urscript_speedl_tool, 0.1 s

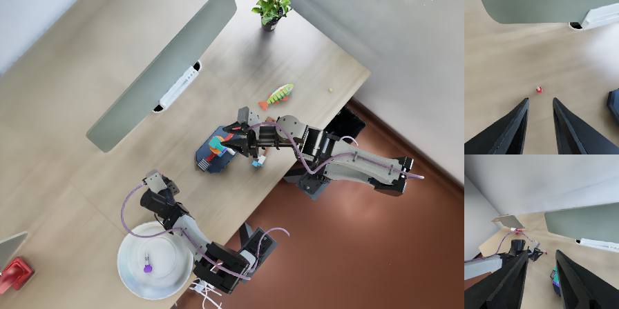R -17 770 127, -98 20 3, 11 38 92, 40. L -284 1091 10, -39 70 59, 85 2 53, 34. Camera 1176, 0 100 10, 100 0 0

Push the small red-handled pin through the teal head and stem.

speedl(in_tool([0.018, 0.023, -0.012, 0.26, -0.34, -0.54]), a=5) # right
rq_move(141) # right
speedl(in_tool([-0.002, -0.001, 0.006, 0.00, -0.03, -0.01]), a=5) # left
rq_move(161) # left
